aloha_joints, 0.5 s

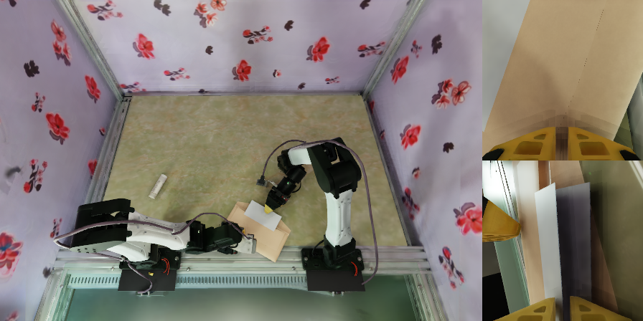R joints 22 120 63 -68 -52 -47, 166 -96 20, -63 60 -49, 41 -28 -87, 6. L joints -84 81 26 2 -15 26, 77 0 20, 32 -55 -77, -89 11 -45, 5. Camera -160 -8 937, 50 1 -86, 0 -100 -1
[-1.458, 1.418, 0.462, 0.038, -0.258, 0.454, 0.06, 0.391, 2.099, 1.093, -1.184, -0.910, -0.815, 0.07]

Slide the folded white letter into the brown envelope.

[-1.455, 1.426, 0.453, 0.014, -0.246, 0.449, 0.06, 0.400, 2.082, 1.108, -1.233, -0.933, -0.847, 0.33]
